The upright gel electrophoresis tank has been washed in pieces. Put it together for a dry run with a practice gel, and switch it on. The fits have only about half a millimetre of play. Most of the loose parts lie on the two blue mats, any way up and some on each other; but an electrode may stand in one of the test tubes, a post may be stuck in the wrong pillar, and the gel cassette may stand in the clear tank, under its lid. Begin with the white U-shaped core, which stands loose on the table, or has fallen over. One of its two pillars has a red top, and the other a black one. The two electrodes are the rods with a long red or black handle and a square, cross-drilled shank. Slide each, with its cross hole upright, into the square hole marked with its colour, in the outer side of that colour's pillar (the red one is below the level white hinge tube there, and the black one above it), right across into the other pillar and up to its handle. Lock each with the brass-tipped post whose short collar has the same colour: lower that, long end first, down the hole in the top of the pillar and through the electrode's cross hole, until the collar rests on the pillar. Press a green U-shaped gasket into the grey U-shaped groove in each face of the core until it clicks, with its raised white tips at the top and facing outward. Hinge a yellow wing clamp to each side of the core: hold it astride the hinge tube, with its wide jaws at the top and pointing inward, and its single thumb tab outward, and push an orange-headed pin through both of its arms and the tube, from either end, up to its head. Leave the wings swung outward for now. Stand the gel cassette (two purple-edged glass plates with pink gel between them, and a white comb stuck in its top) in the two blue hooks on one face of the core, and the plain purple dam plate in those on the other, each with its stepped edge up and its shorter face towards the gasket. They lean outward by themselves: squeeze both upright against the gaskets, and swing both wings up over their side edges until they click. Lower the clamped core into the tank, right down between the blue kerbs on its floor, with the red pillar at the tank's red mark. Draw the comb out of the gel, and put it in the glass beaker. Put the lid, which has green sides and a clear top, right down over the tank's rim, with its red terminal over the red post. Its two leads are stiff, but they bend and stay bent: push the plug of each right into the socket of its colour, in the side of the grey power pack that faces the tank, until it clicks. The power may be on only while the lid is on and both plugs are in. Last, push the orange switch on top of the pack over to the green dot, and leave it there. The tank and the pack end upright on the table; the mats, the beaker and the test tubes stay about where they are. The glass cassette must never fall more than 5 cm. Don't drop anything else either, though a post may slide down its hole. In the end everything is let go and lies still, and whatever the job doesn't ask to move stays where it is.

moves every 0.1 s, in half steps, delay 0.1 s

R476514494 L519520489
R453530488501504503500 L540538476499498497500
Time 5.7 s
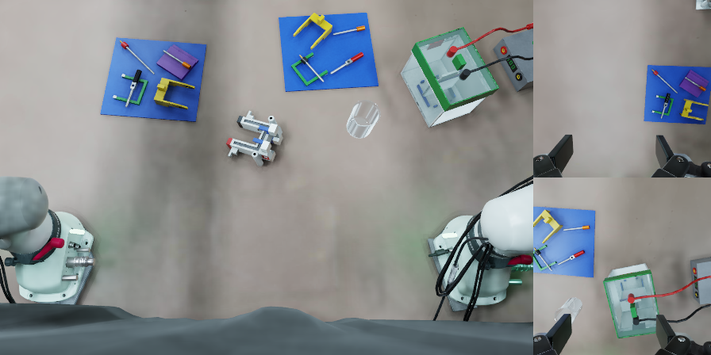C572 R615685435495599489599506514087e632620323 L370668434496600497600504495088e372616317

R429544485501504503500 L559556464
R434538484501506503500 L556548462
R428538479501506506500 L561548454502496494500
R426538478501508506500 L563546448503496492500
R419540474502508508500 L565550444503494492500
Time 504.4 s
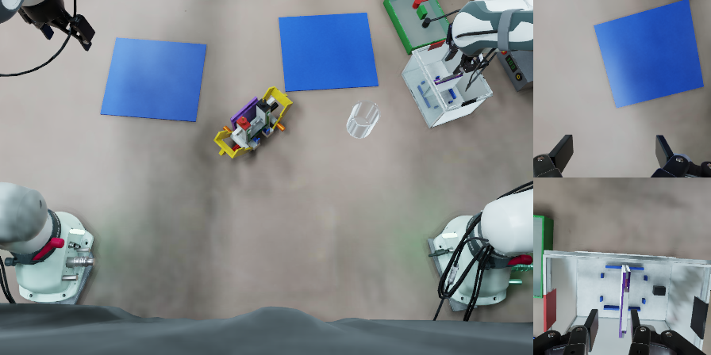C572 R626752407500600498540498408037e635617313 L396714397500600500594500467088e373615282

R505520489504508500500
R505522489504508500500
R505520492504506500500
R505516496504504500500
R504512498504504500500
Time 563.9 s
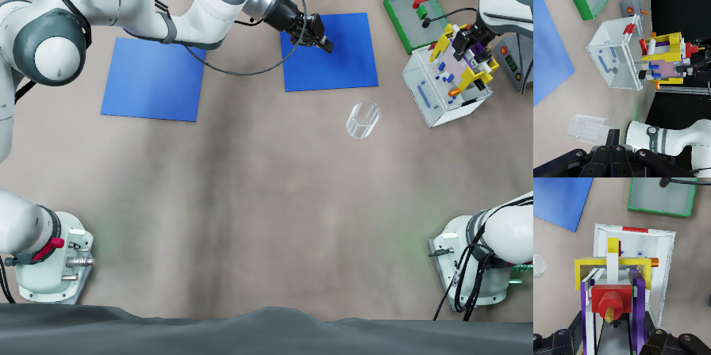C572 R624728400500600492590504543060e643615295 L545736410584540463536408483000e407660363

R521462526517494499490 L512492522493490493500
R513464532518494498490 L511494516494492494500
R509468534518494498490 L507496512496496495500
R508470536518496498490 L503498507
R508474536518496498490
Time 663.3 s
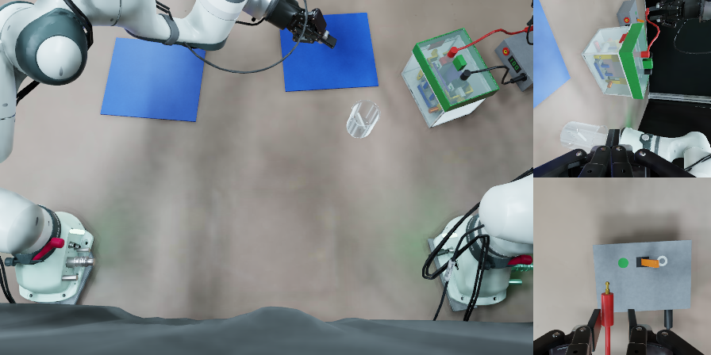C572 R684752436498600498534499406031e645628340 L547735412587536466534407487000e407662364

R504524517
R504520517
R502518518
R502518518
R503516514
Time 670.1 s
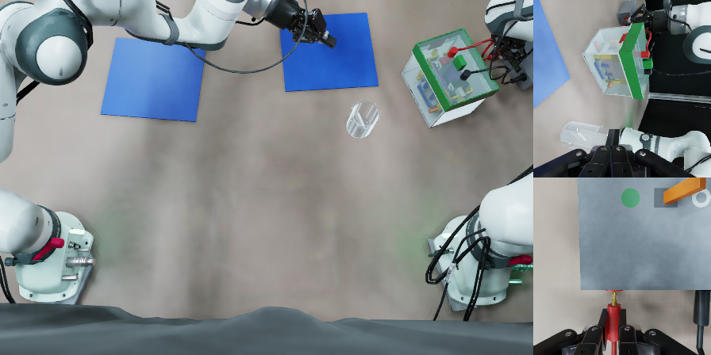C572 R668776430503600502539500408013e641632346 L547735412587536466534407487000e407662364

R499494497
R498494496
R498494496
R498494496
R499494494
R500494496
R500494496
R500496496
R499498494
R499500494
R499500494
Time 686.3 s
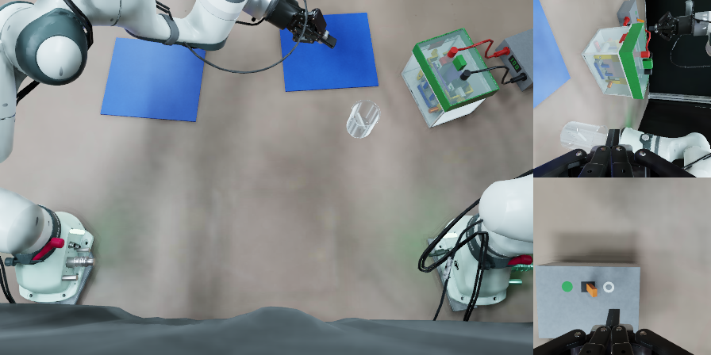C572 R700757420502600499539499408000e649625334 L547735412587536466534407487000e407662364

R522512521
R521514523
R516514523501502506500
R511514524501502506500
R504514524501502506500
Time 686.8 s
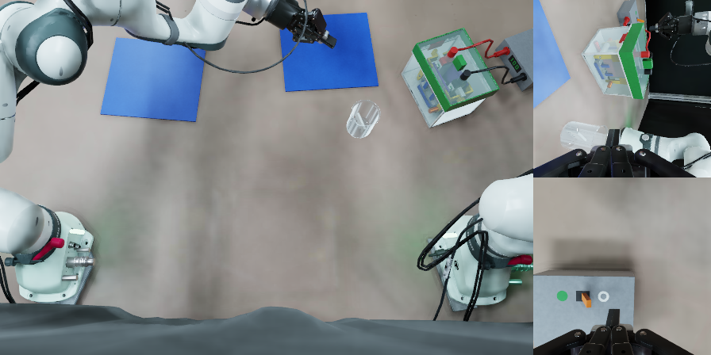C572 R703757419502600499539498408000e650626335 L547735412587536466534407487000e407662364

R501514524502504504500
R499514523502504504500
R499512523502504504500
R500512522
R501510517
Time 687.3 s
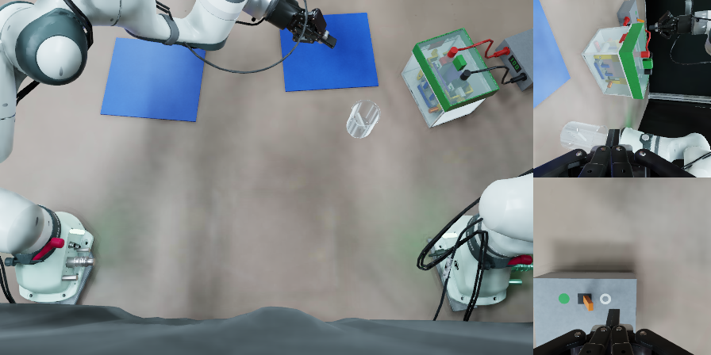C572 R704757421501600500538499408000e650627336 L547735412587536466534407487000e407662364

R499506509
R497502505
R496496500
R497494498
R498494496
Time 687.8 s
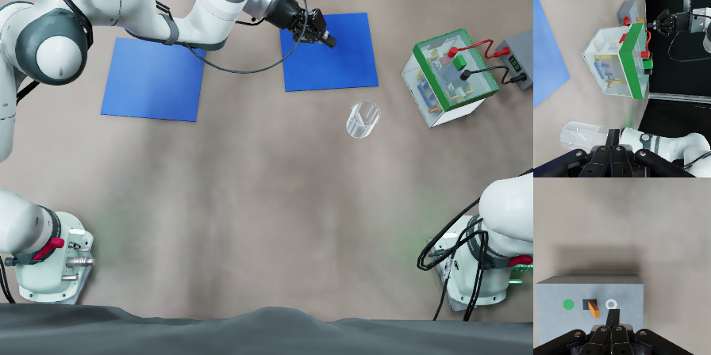C572 R704759423500600500538500408000e650628338 L547735412587536466534407487000e407662364

R498494496
R499494494
R498494496
R498494496
R498496496
R498496496
R498498496
R498500496
R498502496
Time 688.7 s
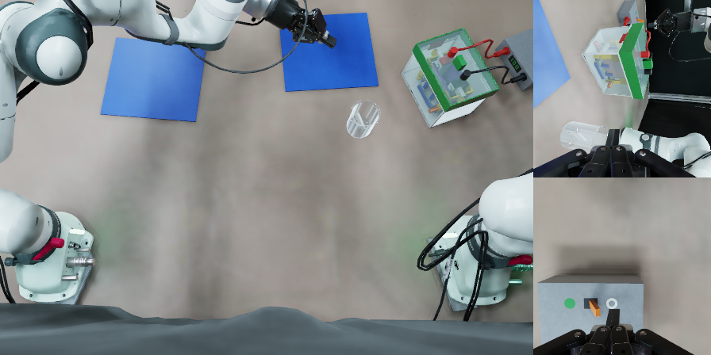C572 R704758423500600500538500407000e650628338 L547735412587536466534407487000e407662364

R498502496
R498502496
hold
R498516499
R499532502
R497542508
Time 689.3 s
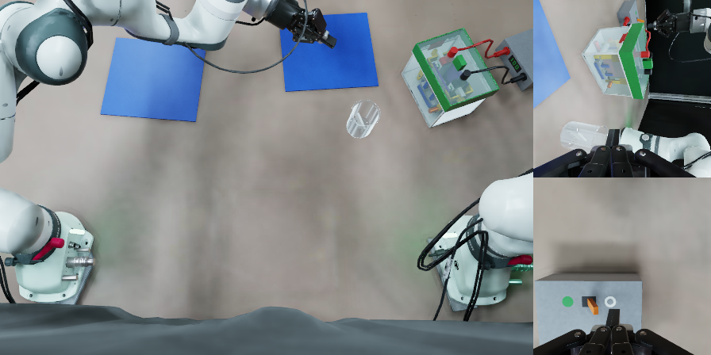C572 R703759422500600499538499407000e650628338 L547735412587536466534407487000e407662364

R498550518
R498544529
R498536537
R498526544
R499518549
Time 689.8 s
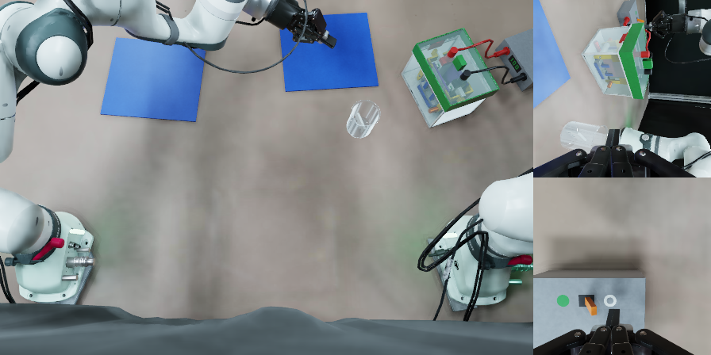C572 R701763422499600499538499407000e650629340 L547735412587536466534407487000e407662364

R500514552
R501514550
R499516549
R496520550
R497522546
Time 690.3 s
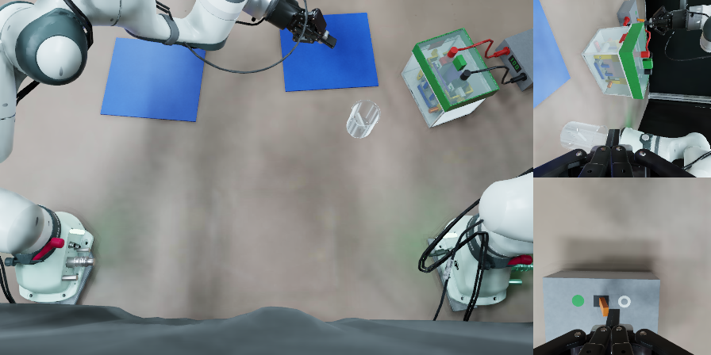C572 R700763426500600500539500408000e649630341 L547735412587536466534407487000e407662364

R497524541
R500524536
R501522532
R505520522
R507516512
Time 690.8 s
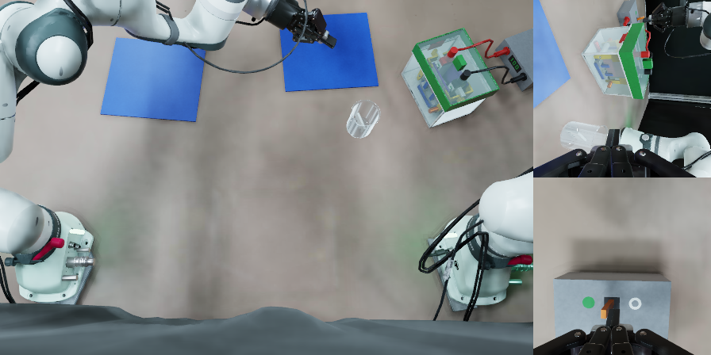C572 R699763429500600501540500408000e649631343 L547735412587536466534407487000e407662364

R509508504
R515500495
R516482489
R518462483
R513464487
R509472489
R505488492
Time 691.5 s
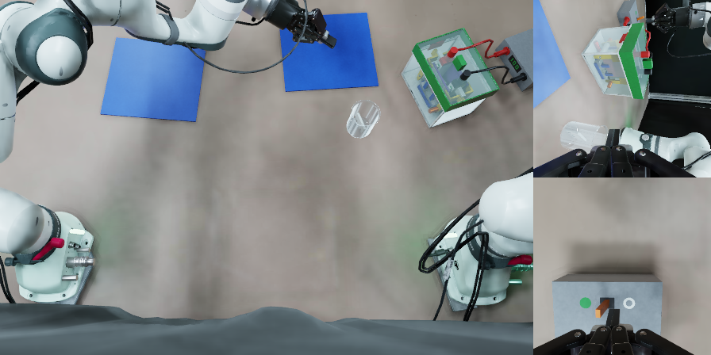C572 R701759428500600501538501407000e649630341 L547735412587536466534407487000e407662364

R504500493
R506506494
R506506494
R507504497
R508502498
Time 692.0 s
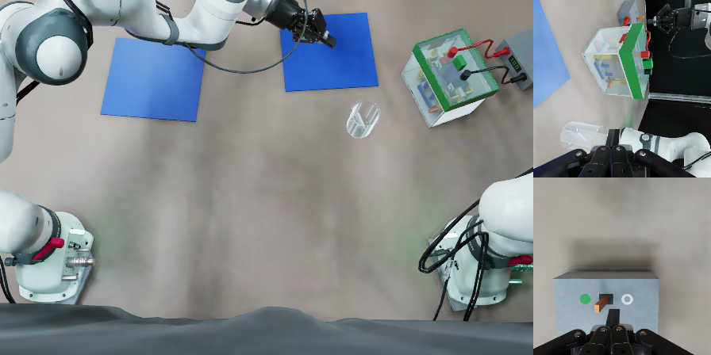C572 R701758427499600501538501407000e649629340 L547735412587536466534407487000e407662364

R507502500
R503502502
R502502504
R500502504
R500500504
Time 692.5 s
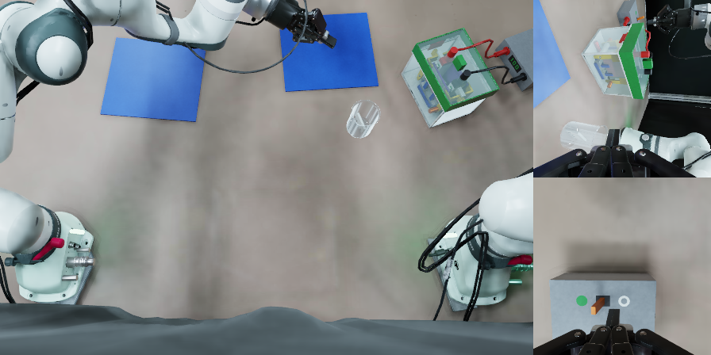C572 R702758427500600500538500408000e650629340 L547735412587536466534407487000e407662364

R502500504
R502500504
R502500504
R502500504
R502500504
R502500504
hold
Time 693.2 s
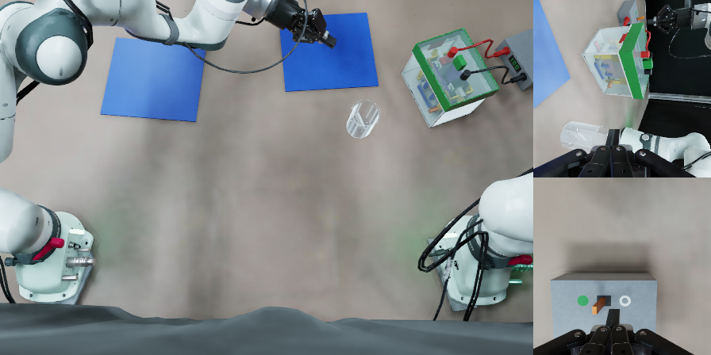C572 R701758427500600500538500407000e650629340 L547735412587536466534407487000e407662364

hold
hold
hold
hold
hold
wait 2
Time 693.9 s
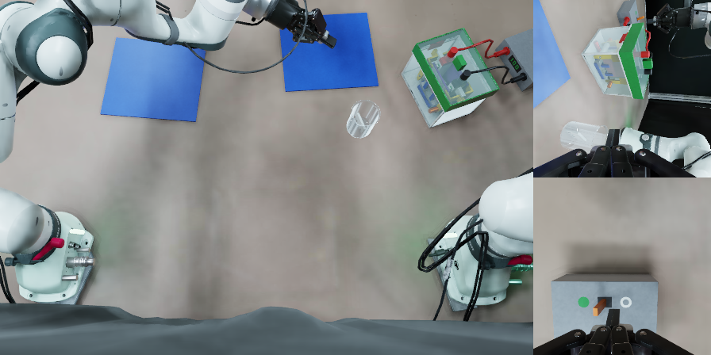C572 R702758427500600500538500407000e650629340 L547735412587536466534407487000e407662364

hold
R501512498
R501526498
R500538500
R501544503
R500536507
R497526515
R493514522506500502500
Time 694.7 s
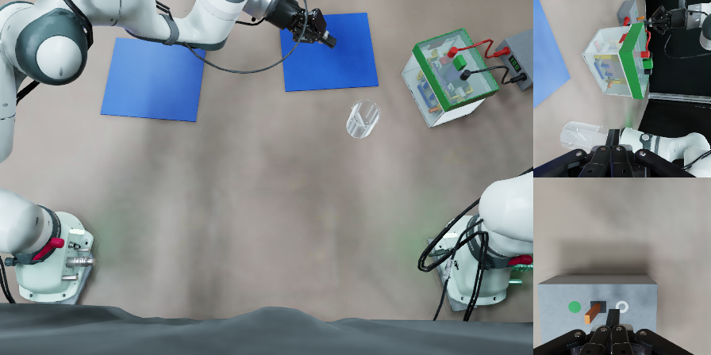C572 R702764426500600497538497408000e650631343 L547735412587536466534407487000e407662364

R493506526506500502500
R492502528506500502500
R493502526506502502500
R493502522505502503500
R492504519505502503500
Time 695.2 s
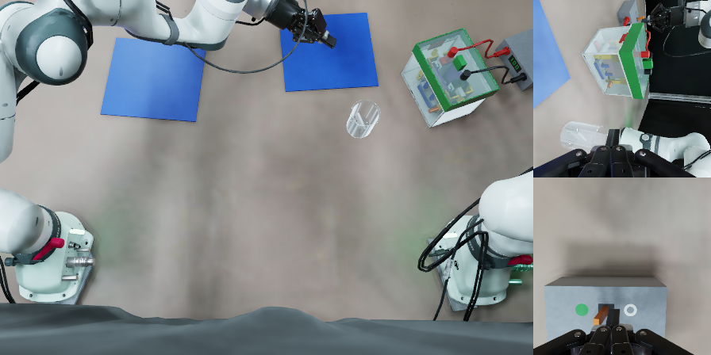C572 R701765429501600498539498408000e650632345 L547735412587536466534407487000e407662364

R492504516
R489504517
R489502517505502503500
R489502517505502503500
R490502515505502503500
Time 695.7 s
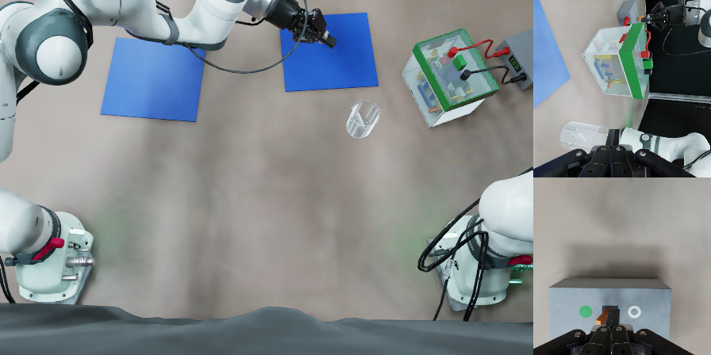C572 R701765430501600498539498408000e650633345 L547735412587536466534407487000e407662364

R490502512505502503500
R490502512
R490502512505502503500
R491502511
R495502508
R498502506
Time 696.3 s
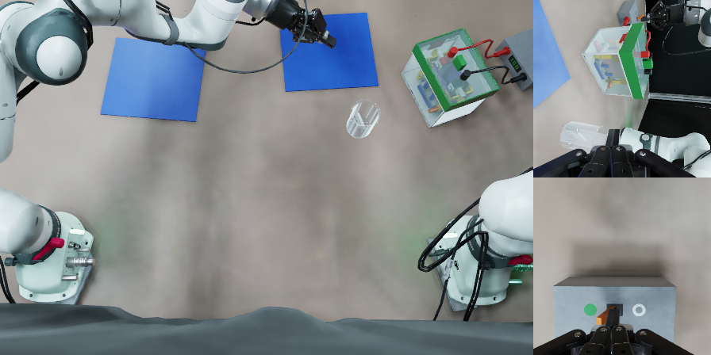C572 R700765431500600499538499408000e650633346 L547735412587536466534407487000e407662364

R498502506
R498502506
R498502506
R498502506
R498502506
R498502506
R498502506
R498502506
R498502506
R500500500
R503496495
R506476487
R508456481
R508434477
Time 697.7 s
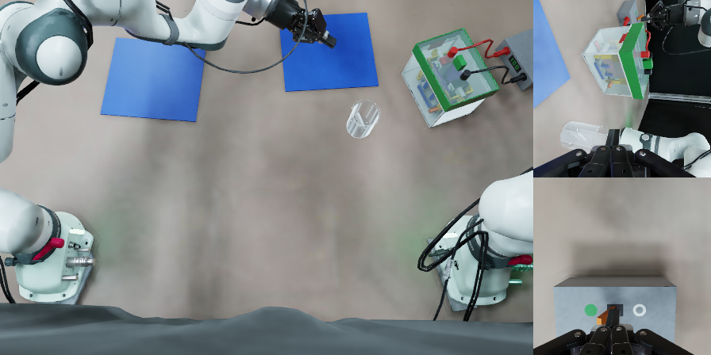C572 R700765431499600500537500407000e650633345 L547735412587536466534407487000e407662364

R510414470
R507426464
R503446462494498501500
R500470460493496500500
R500486460493496500500
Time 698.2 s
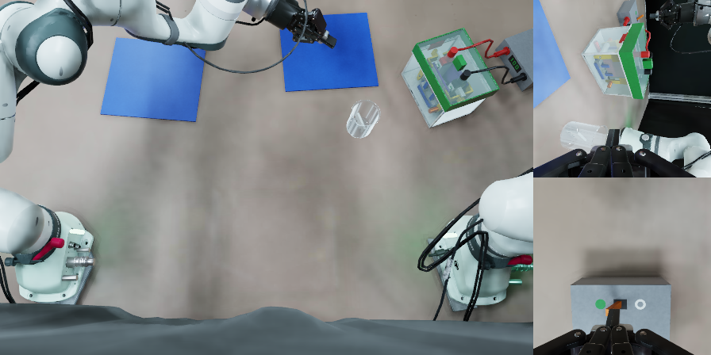C572 R701755433499600503536504407000e650630341 L547735412587536466534407487000e407662364

R502494461491496499500
R501492462491496499500
R502490468494496498500
R501488477
R500488486
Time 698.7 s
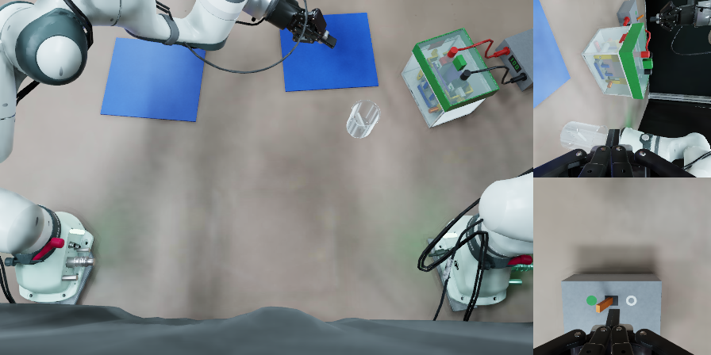C572 R702755429499600501537501407000e650629340 L547735412587536466534407487000e407662364

R497492493
hold
hold
R502506504
R505506503
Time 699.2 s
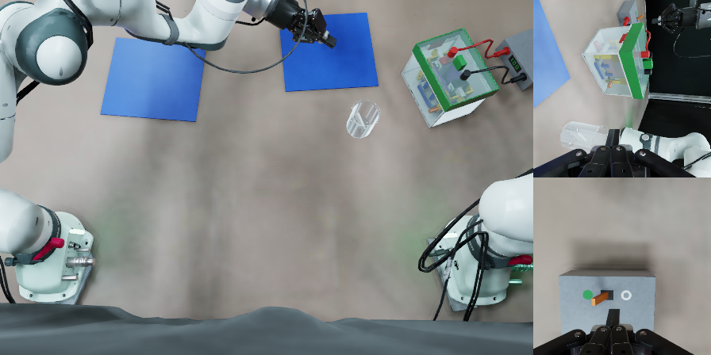C572 R701753427499600500539501408000e649627337 L547735412587536466534407487000e407662364

R505506503
R505504503
R504504505
R504504505
R504504505
R504504505
R504504505
R504502505
R503500507
R503500507
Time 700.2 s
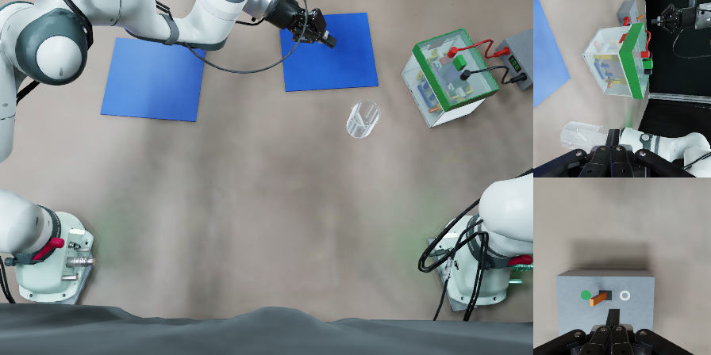C572 R701754427499600500538500408000e649628338 L547735412587536466534407487000e407662364

R503498507
R488474507500502500540 L498500499500500500540
R472448506500502500540 L498500499500500500540
R470448502500502500540 L498500499500500500540
R459434497499500502540 L498500499500500500540
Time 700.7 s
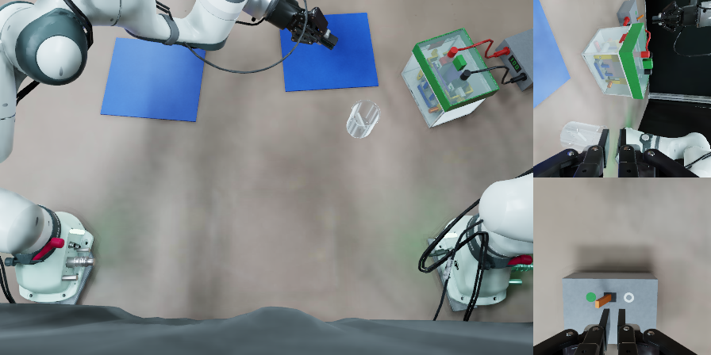C572 R701752429500600501538500408017e649627338 L547735412587536466534407487020e407662364

R456430491499500502540 L498500499500500500540
R457430486499502502540 L498500499500500500540
R465446484499502502532 L498500499500500500527
R468454484498502503520 L498500499500500500513
R470462483496502502509
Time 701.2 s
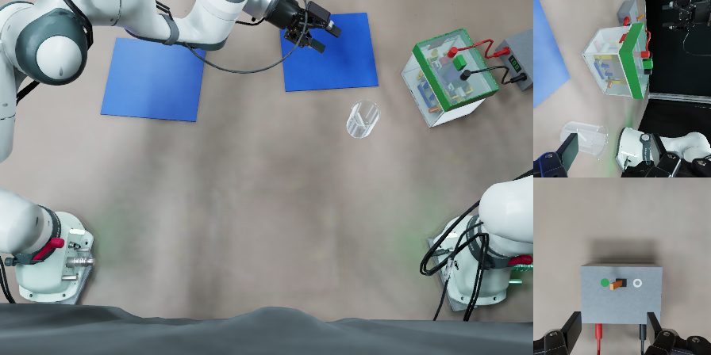C572 R696742431501600501539501408075e647625333 L547735412587536466534407487079e407662364

R471464482
R472466484
R474466485
R475466486
R476468485
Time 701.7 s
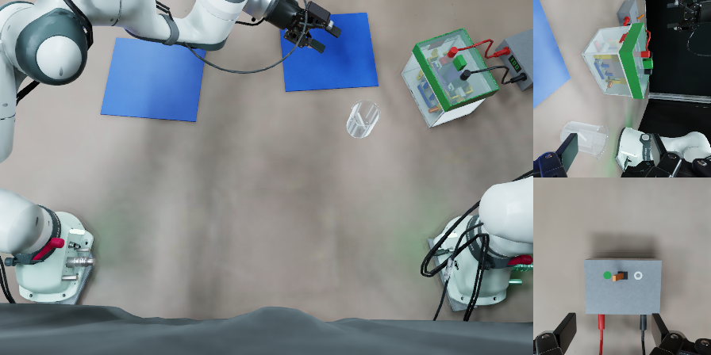C572 R693738431500600501538500408079e646623331 L547735412587536466534407487079e407662364

R476468485
R478472486
R481478485
R484482485
R484486485
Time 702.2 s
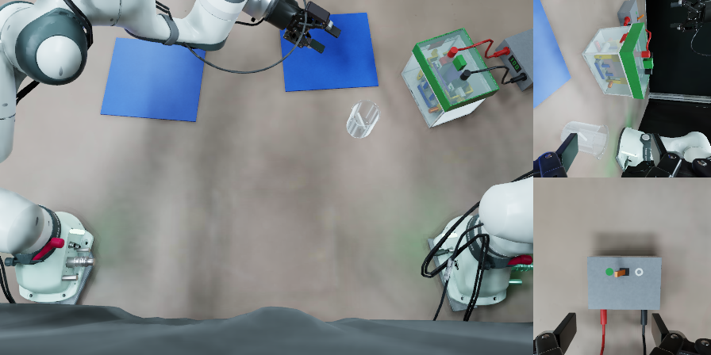C572 R692735431500600501538501408079e645623329 L547736412587536466534407487079e407662364

R484486485
R484486485
R485486486
R490490489
R494496491
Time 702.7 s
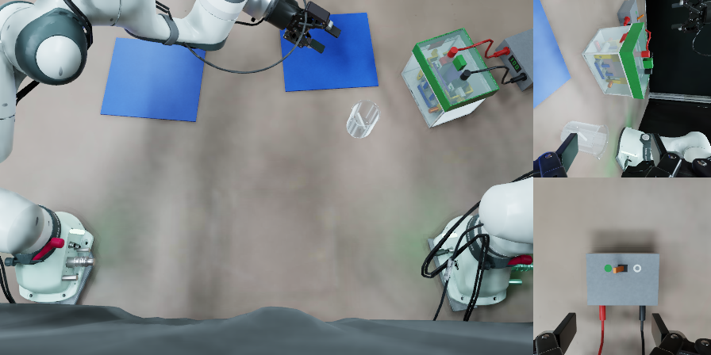C572 R691734430500600500538500407079e645622329 L547735412587536466534407487079e407662364

R495502492
R496506495
R498506499
hold
R502502504
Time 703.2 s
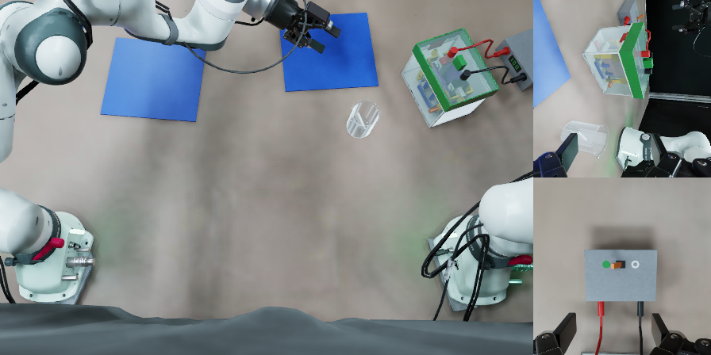C572 R690733429499600499538499407079e645622327 L546735412587536466534407487079e407662364

R504500505
R504500505
R504500505
R502500504
hold
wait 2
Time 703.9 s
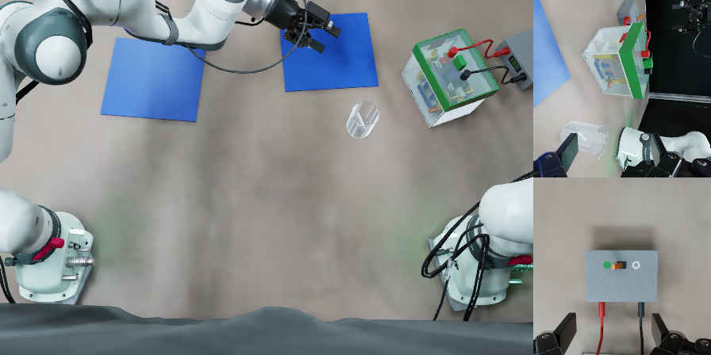C572 R690733429500600500538500407079e645622327 L546735412587536466534407487079e407662364

hold
hold
hold
hold
hold
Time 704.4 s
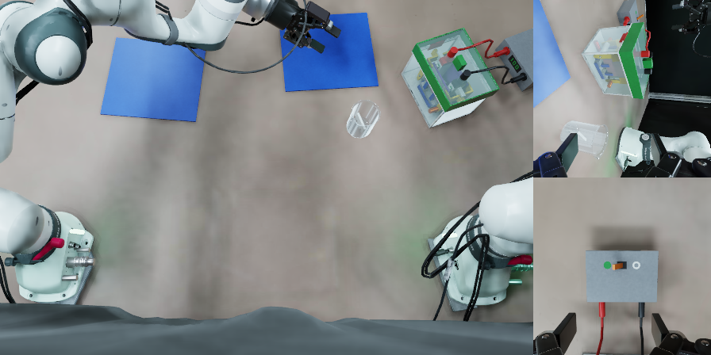C572 R690733429500600500538500407079e645622327 L546735412587536466534407487079e407662364

hold
hold
hold
hold
hold
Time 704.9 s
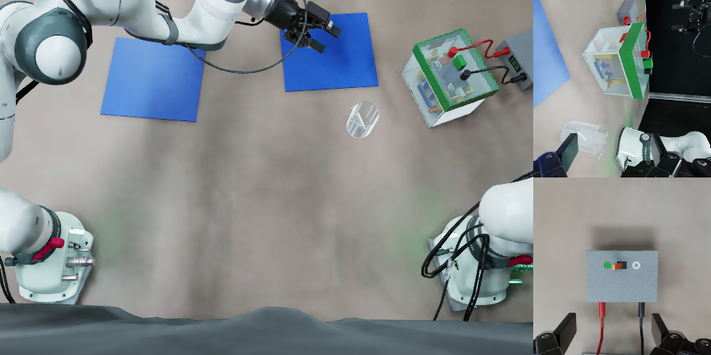C572 R690733429500600500538500407079e645622327 L546735412587536466534407487079e407662364

done
